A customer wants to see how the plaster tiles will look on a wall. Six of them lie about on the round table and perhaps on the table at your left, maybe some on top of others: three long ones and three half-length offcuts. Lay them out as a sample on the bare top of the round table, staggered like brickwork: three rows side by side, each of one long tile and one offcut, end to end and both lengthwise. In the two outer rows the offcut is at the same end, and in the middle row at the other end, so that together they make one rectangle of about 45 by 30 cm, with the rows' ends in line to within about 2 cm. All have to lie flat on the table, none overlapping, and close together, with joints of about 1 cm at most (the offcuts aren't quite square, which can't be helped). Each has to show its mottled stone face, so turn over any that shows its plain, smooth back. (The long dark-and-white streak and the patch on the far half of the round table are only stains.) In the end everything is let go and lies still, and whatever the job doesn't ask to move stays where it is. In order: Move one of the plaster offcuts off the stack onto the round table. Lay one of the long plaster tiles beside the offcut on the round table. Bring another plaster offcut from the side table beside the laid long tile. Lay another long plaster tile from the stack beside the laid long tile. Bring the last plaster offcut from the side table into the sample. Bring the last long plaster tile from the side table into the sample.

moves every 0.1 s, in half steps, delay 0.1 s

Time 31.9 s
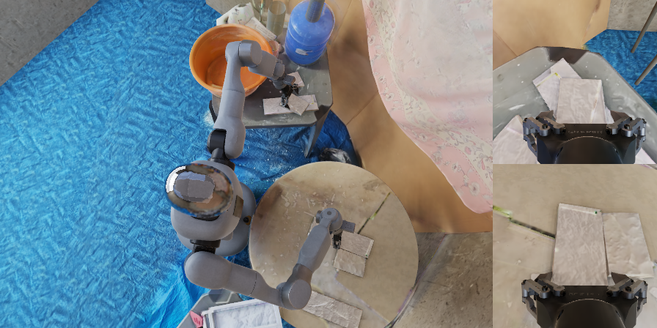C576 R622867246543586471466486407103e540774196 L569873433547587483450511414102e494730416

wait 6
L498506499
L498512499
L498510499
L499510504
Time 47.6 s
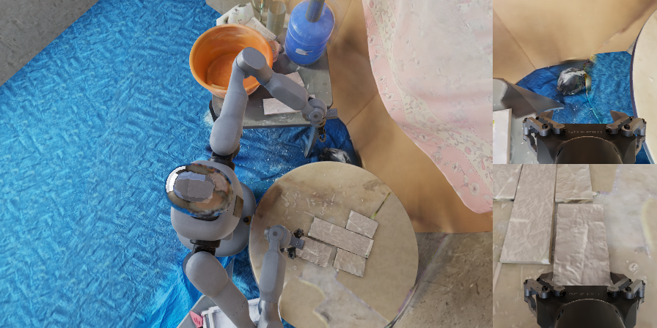C576 R568864236546587483464501407099e517777162 L602853383537593499501498400102e497746417

R508500494 L473492571502496507500e490444499
R508498494e520468504 L467490592502494507500e484438497
R508498494e526458505 L451498640507488506500e471434498
R514492489 L455502645509486505500
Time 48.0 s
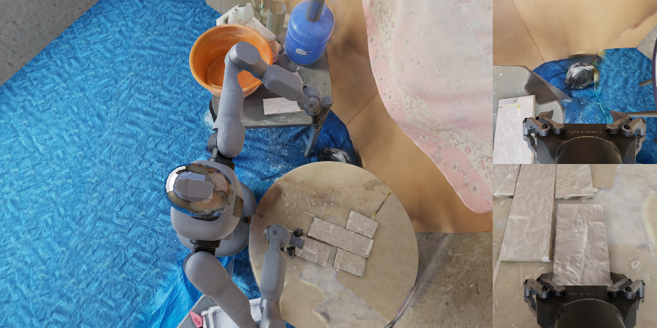C576 R568865237546587483464501407099e519775163 L595852399534594501506499400102e490738418

R512492489 L454518620507488506500
R504496493e517468505 L453526624507488504500
R504498495e525458507 L453532626507488504500e506468493
R507496498 L450532627507486504500e514472494
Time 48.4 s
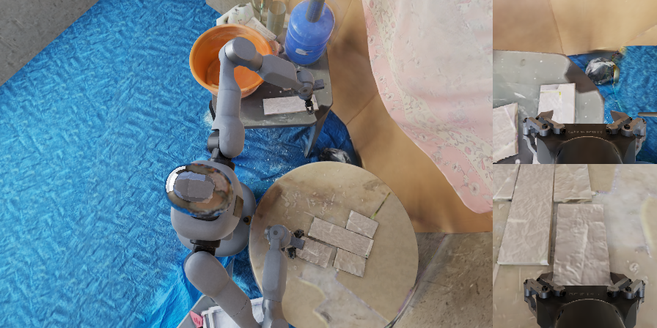C576 R569865236546587482463501407099e521771163 L586855423531595507514503401102e486731417

L452528628507486504500
L452526628505486504500
Re526458512 L452528630507488506500
Re527454514 L452530630507488506500
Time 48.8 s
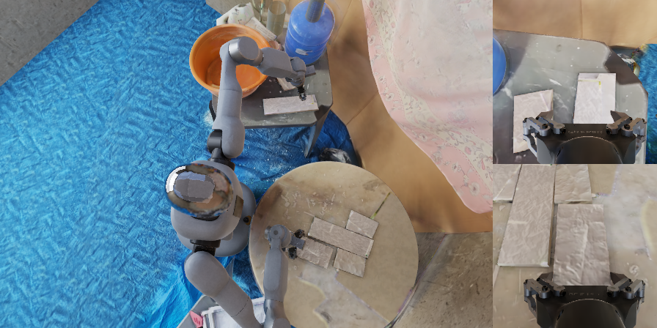C576 R569865236546587482463501407099e523768164 L577861446528595512522506403102e489729416

R505496497 L457536617507488504500e532520499
L457542610508488502500e534530499
R496502499 L473548571504494501500
Re519464512 L483550543
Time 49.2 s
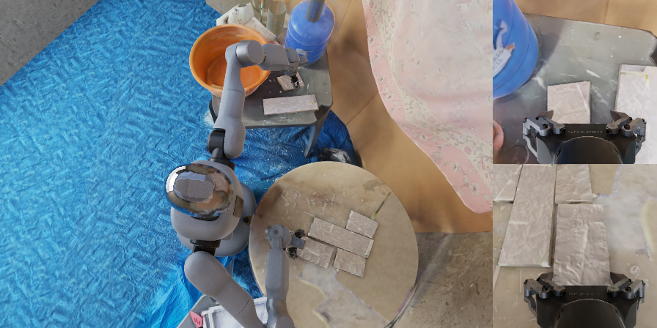C576 R570864236547587482463500407099e525764166 L569869467525595517528510405102e494733417

Re523460515 L494540521
R504496499 L493528517
L496512513
L496506507
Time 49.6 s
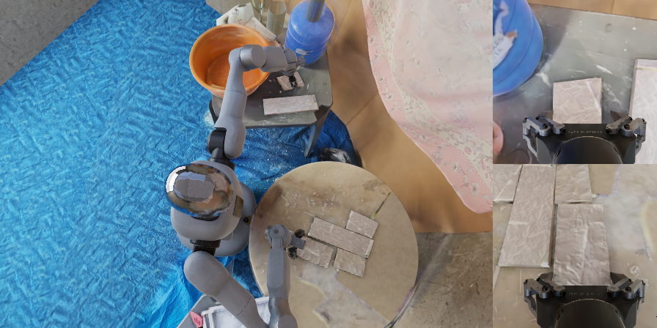C576 R570864236547586482463500407099e528760167 L568876471525595517529510405102e496739417

hold
hold
hold
hold
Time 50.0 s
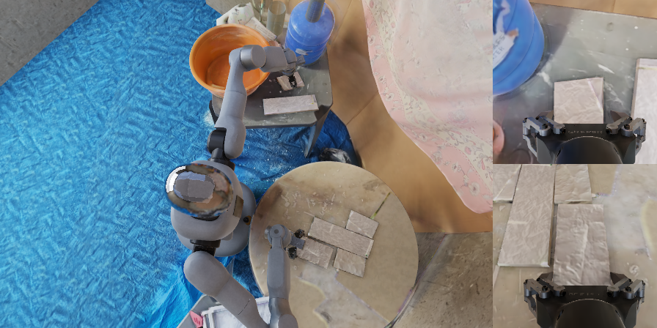C576 R570864236547587482463500407099e528759167 L568876471525595518529510405102e497740417

hold
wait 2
R504504499
R509508496
R509508496
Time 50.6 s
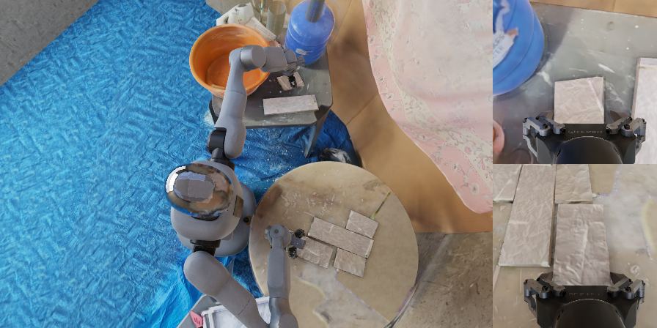C576 R570864236547587482463501407099e528759167 L567877471524595518529510405102e497740417

R508510494
R509512496500498500490e507488506
R507510496e508484507
R510506493
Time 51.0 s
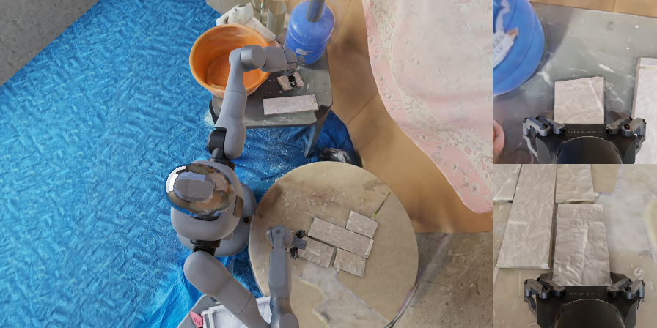C576 R572866236547587483464501407099e529759168 L567877471524595518529510405102e497740417

R510508495
R507508496
R503512497
R503516497
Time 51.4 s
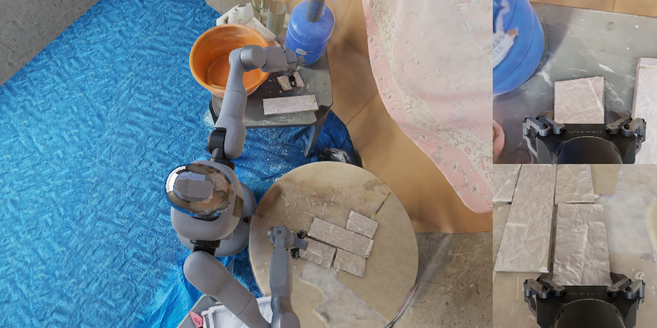C576 R573867235547586483464501407099e529758169 L567877471524595518529510405102e497740417

R501514496
R507508496
R512506495e505492504
R510504495e505492504
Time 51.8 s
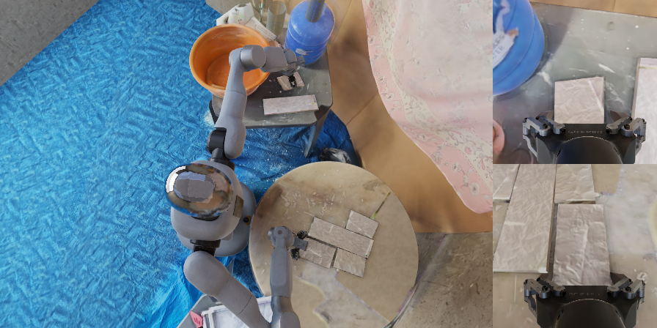C576 R574869235547587483464501407099e529759169 L567877471524595518529510405102e497740417

R512500493
R515502492
R512500493
R510500493501500498514
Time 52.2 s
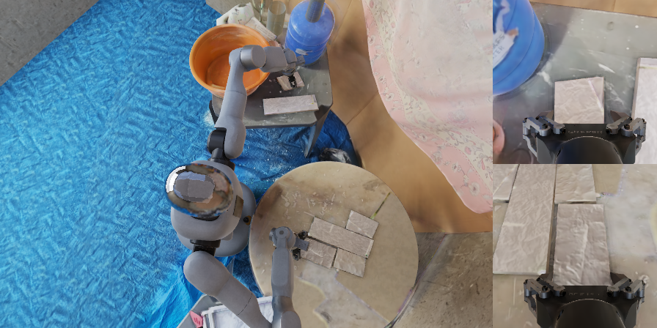C576 R575870234547587483465501406099e530758169 L567876471524595518529510405102e497740417

R500500500500500500505
R500500500
hold
hold
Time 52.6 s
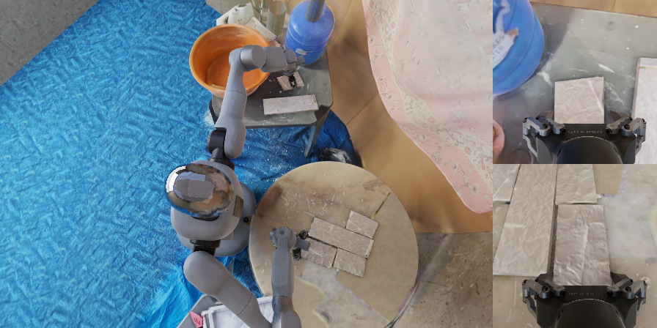C576 R576869235547587483465501406102e529757169 L567876471524595518529510405102e497740417

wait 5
R504494499510500495500
R509488498521500492500
R506490495519500493500
R507492498512500495500
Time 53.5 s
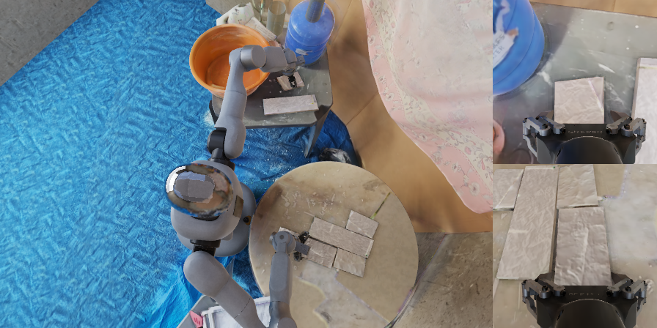C576 R577868235550586489465508407102e526757165 L567876471524595518529510405102e497740417

R510496507509500496500
R512498510
R510498515
R509498519
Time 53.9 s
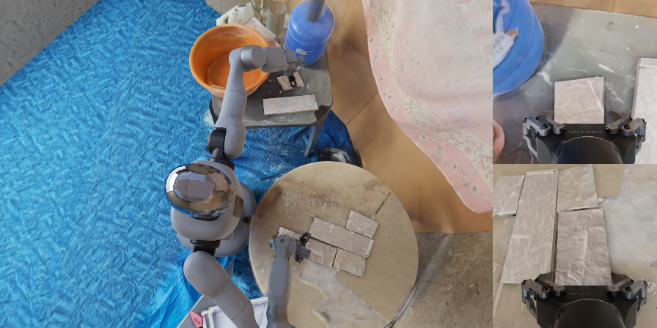C576 R579867235551586494465515408103e523757162 L567876471524595518529510405102e497740417

R506498521e504514507
R504496509e496510499
R499492504
R500492500
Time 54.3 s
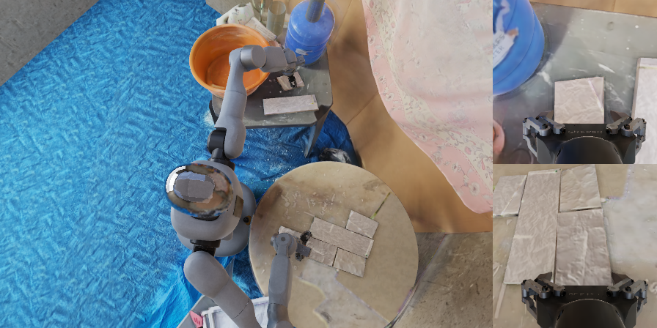C576 R579867236551586494465515408103e524759163 L567876471524595518529510405102e497740417

R500496500
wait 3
L498504501
L495510503
L493512502
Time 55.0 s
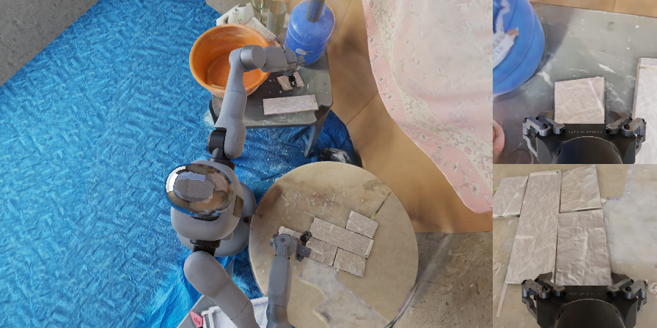C576 R579867236552585495465515408103e523759162 L567877471525595518529511405102e497740417

L493514502
L495514503
L498516501
L498512501
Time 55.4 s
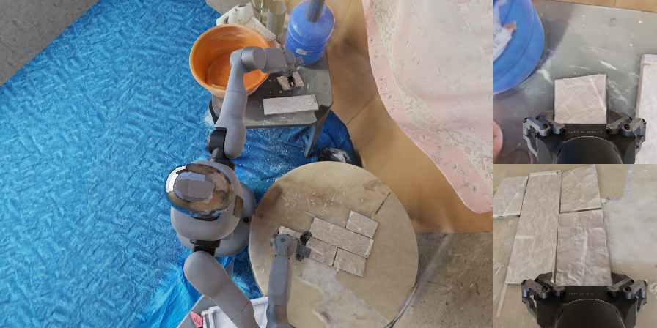C576 R579867236552585495465515408103e523759162 L567880472524595518529511405102e497742417

L496506505
L494502513
L495500511
L496504505494500500500
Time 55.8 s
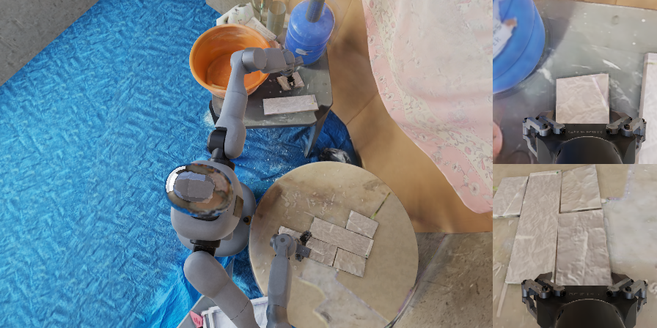C576 R579867236552585495465515408103e523759162 L566881473525595518529510405102e498744417

L498508499487500496500
L496510505488500497500
L496510507490500497500
L499510502494498498500
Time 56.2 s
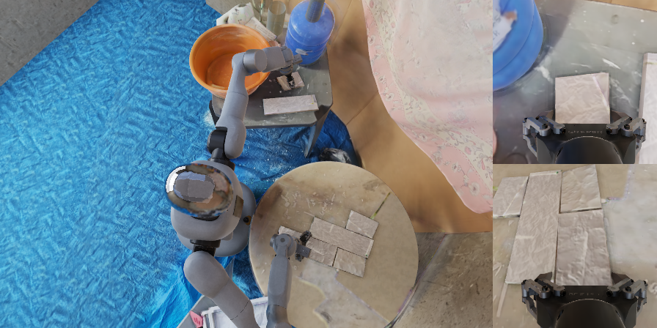C576 R579867236552585495465515408103e523759162 L566882472527596510528502404102e499747417

L496504505
hold
hold
hold
R500478500 L498500499498500499475
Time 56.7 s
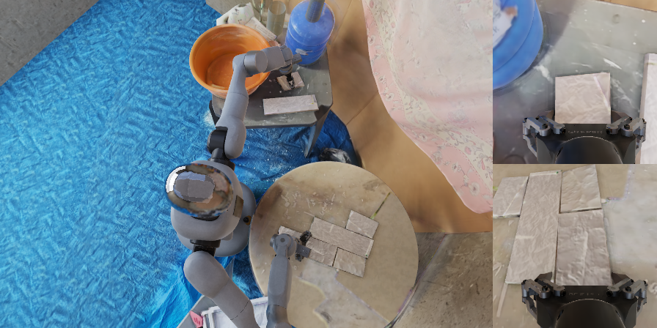C576 R579867236552585495465515408103e523758161 L566883473527596509529501404102e500749416

R500456500 L496500499498500499475
R497434482498496499500 L496500501500500500481
R492426464496492499500 L498500499500502500482
R480432425492486498500e414460429 L499478498500502500482
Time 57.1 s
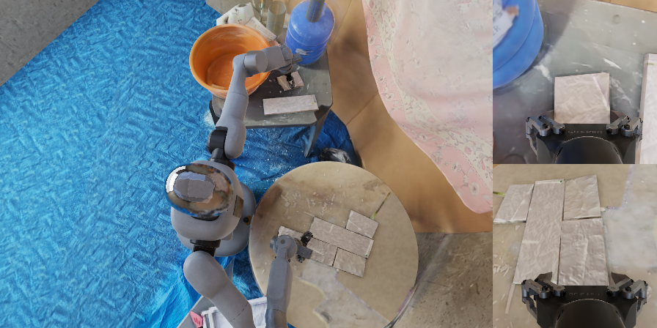C576 R579857234552585496468515407103e519753158 L566883473527596508529500404096e499748416

R471444400490482497500e377464414 L497458495500500500482
R463452383490482497500 L502438465500502500490
R463452383491480495500 L506434429498506499490
R464454381488480497500 L507444385496512499490
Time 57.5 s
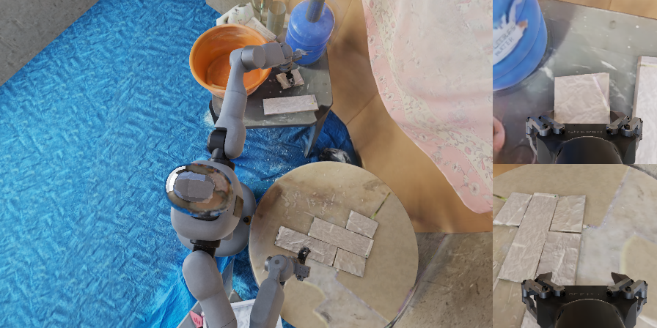C576 R574846215555583498482509402103e496745143 L565874471527596510529502404096e496739417

R465454379488480497500 L504454366496514499490
R472460398492484498500e333514478 L505458354496514499490
R475468414494490498500e364524494 L505456356496514499490
R486476442497494497500 L504454357496514499490e488426478
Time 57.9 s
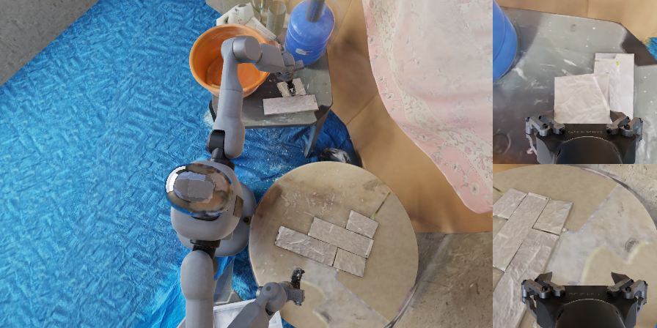C576 R568837195557582501498502400103e464744136 L565864448527596508521502402096e490722414

R489484459496496499500 L506452360496514499490e493430475
R496492478 L501454361496514499490
R501496490 L501456363496514499490
R501500496 L501470361498514499490
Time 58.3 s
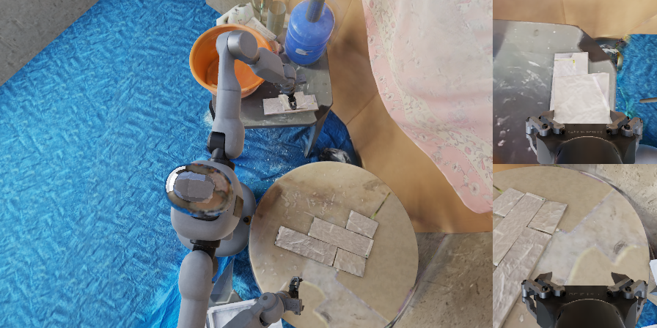C576 R566835188558582501501501400103e453746136 L565855423528596505513501401096e487710410

R501500496 L502480357498514499490
R501500496 L500494352496514501490e512490493
R501500496 L500498356496514499490e521500498
R501500496 L500502358498514499490
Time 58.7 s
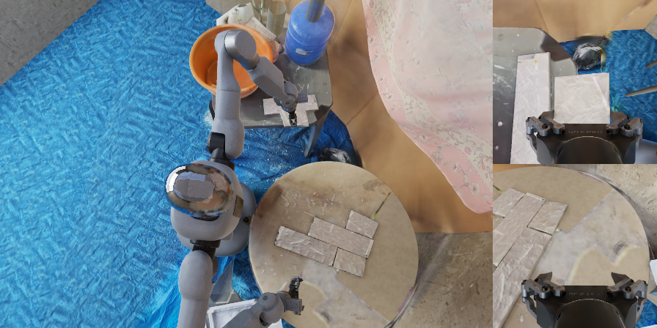C576 R566834188558581501501501400103e453746136 L565852397528596503505501400096e487707409

L497504355498514499490
L499502354496516499490
L497502355496516499490
L498500358498514499490
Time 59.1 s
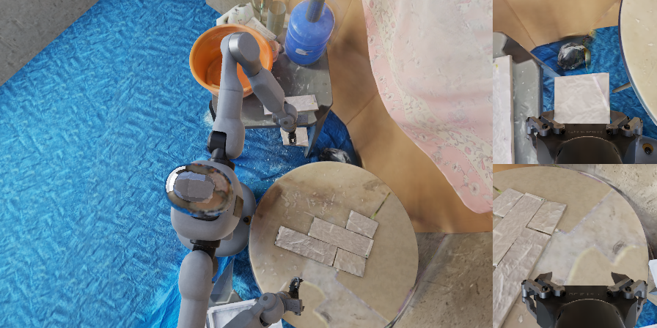C576 R566834188558582501501500400103e453746136 L565853374528596501498501400096e490713412

L498500358498514501490
L498500356496514499490e539642518
L502498359496514499490e536678506
L497498360496514499490
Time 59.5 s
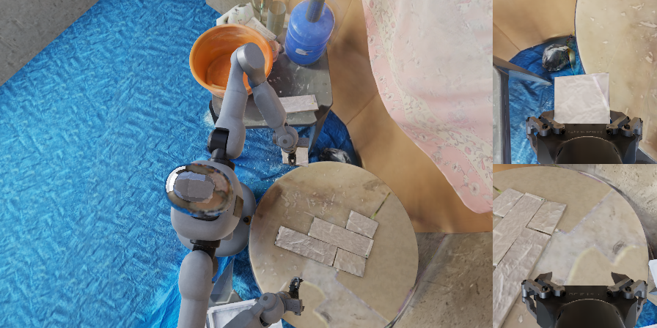C576 R566834188558582501501500400103e453746136 L564854348528596499489502401096e497737416

L504496357497514497490
L499498360496514499490e554690428
L499498360496514499490e566656411
L502500365496512499490
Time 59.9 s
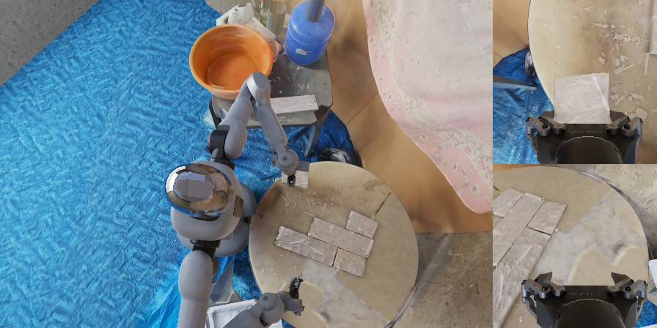C576 R566834188558582501501500400103e453746136 L563854317527596495479501402096e510779406

L501502367498512499490
L502502371500512500490e648472414
L503502376501514498490
L504512387501512498490
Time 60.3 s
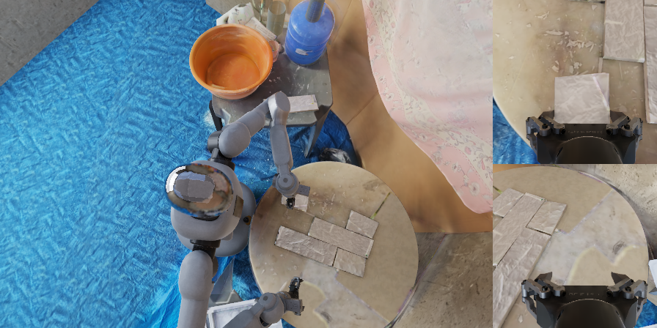C576 R566834188558582501501500400103e453746136 L563855290527596491470499405096e532787388

L503524397500510500490e576500404
L506538435e548498437
L506546466
L503540488
